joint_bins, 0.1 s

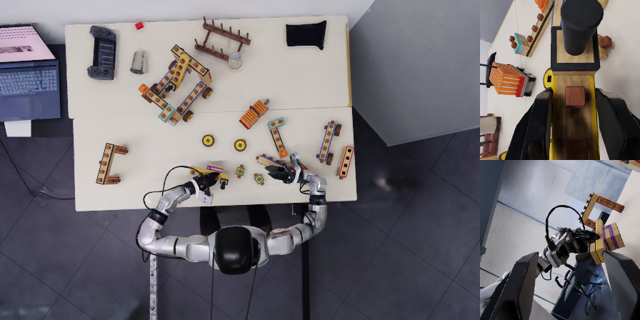R joints -21 -49 1 15 81 64 72, 249 -138 166, 26 94 24, 42 12 -90, 51. L joints -24 78 -33 -21 -3 -23 -29, 243 68 111, 29 -82 -49, -61 23 -76, 31. Camera 240 -24 1505, 5 -1 -100, -9 -100 0

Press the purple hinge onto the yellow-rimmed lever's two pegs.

128 128 128 128 128 128 128 157 123 131 125 142 107 133 105 0
